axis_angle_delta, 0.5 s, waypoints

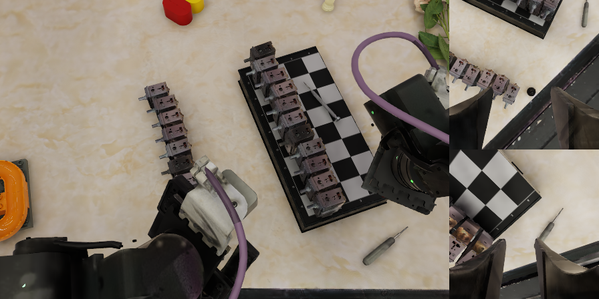R 212 -218 129, 39 -14 -91, -41 -91 -4, 35. L 122 19 200, 56 -59 -58, -71 -70 3, 70. Camera -2 -2 752, 40 3 -92, 1 -100 -3

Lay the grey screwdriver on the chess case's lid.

right position: -6.5 -1.8 -5.4; rotation: -0.09 0.05 -0.99 28.1; gripper: 3.6
left position: 5.2 16.9 0.3; rotation: 0.21 -0.14 0.97 7.1; gripper: 9.0
